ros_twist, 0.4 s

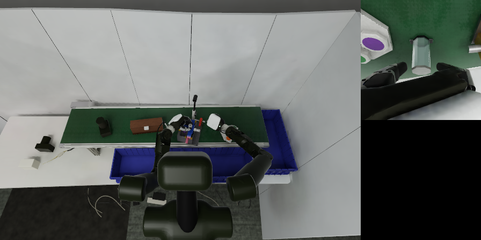R 528 -218 55, 56 -27 -79, 43 90 0, 49, tips -7 114 174, -8 181 179, -15 118 112, -34 121 109, -54 124 107. L 458 -39 126, -16 -83 -53, 98 -19 1, 23, tips 6 132 165, 8 175 171, 20 125 109, 38 127 108, 58 129 106. Camera -161 9 1270, 51 2 -86, -1 -100 -2

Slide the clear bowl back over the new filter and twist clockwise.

right_twist: {linear: {x: 0.000, y: 0.001, z: -0.009}, angular: {x: 0.00, y: 0.00, z: 0.00}}
right_gripper: {position: 0.052}
right_thumb: {thumb_x: 0.000, thumb_y: 0.000, thumb_z: 0.000}
right_index: {index_x: 0.000, index_y: 0.000, index_z: 0.000}
right_middle: {middle_x: 0.000, middle_y: 0.000, middle_z: 0.000}
right_ring: {ring_x: 0.000, ring_y: 0.000, ring_z: 0.000}
right_little: {little_x: 0.000, little_y: 0.000, little_z: 0.000}
left_twist: {linear: {x: 0.000, y: 0.000, z: 0.000}, angular: {x: 0.00, y: 0.00, z: 0.00}}
left_gripper: {position: 0.000}
left_thumb: {thumb_x: 0.000, thumb_y: 0.000, thumb_z: 0.000}
left_index: {index_x: 0.000, index_y: 0.000, index_z: 0.000}
left_middle: {middle_x: 0.000, middle_y: 0.000, middle_z: 0.000}
left_ring: {ring_x: 0.000, ring_y: 0.000, ring_z: 0.000}
left_little: {little_x: 0.000, little_y: 0.000, little_z: 0.000}
